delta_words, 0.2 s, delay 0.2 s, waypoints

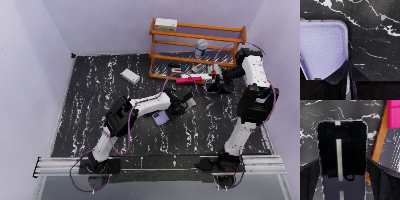R 328 813 548, -57 82 7, 1 -7 100, 74. L 86 922 419, 23 96 13, 47 1 -88, 1. Camera 940, -3 86 51, 100 4 0

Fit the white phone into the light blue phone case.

R right 1 tipaway 0 close 11 L right 20 up 20 near 50 tipnear 1 cw 6 tipleft 2 close 1
